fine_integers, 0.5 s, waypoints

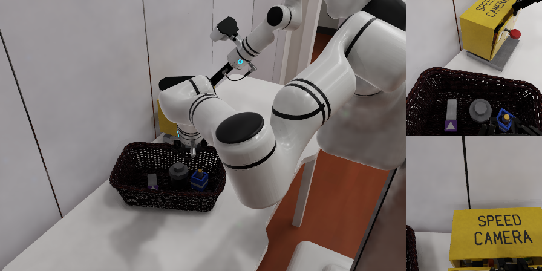R 454 -79 198, 65 5 -76, 8 -100 0, 20. L 344 184 168, 33 -48 -81, -82 -57 1, 25. Camera -50 783 731, 42 -70 -58, -86 -51 0
45374,-7946,19816,-29162,-1145,-10878,2001,34388,18360,16820,24313,-12705,7781,2492

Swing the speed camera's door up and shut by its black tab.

46881,-7811,20101,-29129,-1094,-10954,0,34395,18368,16825,24313,-12709,7785,2517
